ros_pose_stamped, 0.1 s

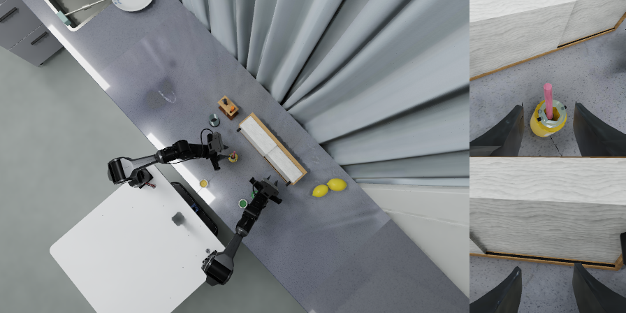R 493 -167 102, 81 17 -56, 18 -98 -3, 36. L 416 71 142, 58 -48 -66, -45 -86 22, 39. Camera 358 -55 1299, 6 7 -100, 75 -66 0
right_pose: {position: {x: 0.4926, y: -0.1670, z: 0.1017}, orientation: {x: -0.880, y: -0.072, z: -0.466, w: 0.057}}
right_gripper: {position: 0.0355}
left_pose: {position: {x: 0.4162, y: 0.0710, z: 0.1419}, orientation: {x: 0.893, y: -0.174, z: 0.365, w: 0.197}}
left_gripper: {position: 0.0392}

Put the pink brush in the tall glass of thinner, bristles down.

right_pose: {position: {x: 0.4991, y: -0.2007, z: 0.0966}, orientation: {x: -0.895, y: -0.039, z: -0.442, w: 0.030}}
right_gripper: {position: 0.0346}
left_pose: {position: {x: 0.4163, y: 0.0712, z: 0.1418}, orientation: {x: 0.893, y: -0.175, z: 0.365, w: 0.196}}
left_gripper: {position: 0.0396}
